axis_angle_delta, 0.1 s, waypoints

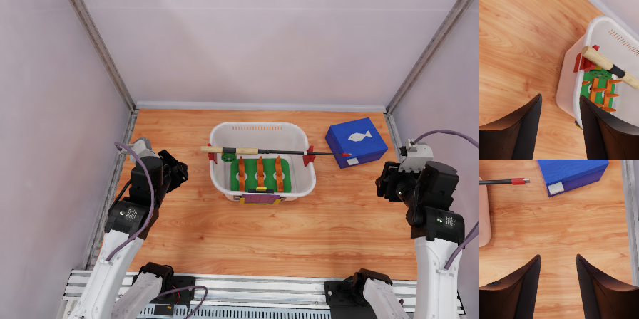R 267 -347 260, 81 -4 -58, -4 -100 0, 39. L 289 250 266, 87 0 -49, 28 -82 49, 42. Camera -89 48 970, 51 3 -86, 3 -100 -1

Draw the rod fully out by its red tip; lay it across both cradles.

right position: 0.0 0.0 0.0; rotation: -0.13 -0.73 -0.67 0.1; gripper: 4.0
left position: -1.0 4.2 -0.1; rotation: 0.86 0.16 -0.47 16.1; gripper: 4.2
